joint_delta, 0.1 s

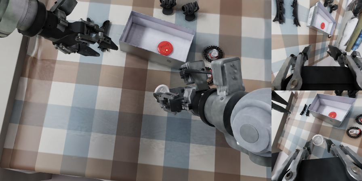R joints 1 43 -86 94 101 -7 14, 415 -82 103, 30 46 -84, 44 -85 -30, 43. L joints -4 -53 75 -69 -136 36 -4, 490 65 148, 5 -63 -78, 9 -77 63, 60. Camera 247 -39 745, 25 4 -97, 11 -99 -1

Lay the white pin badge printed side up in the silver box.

R456451488499413634386489 L547523502496479535667499
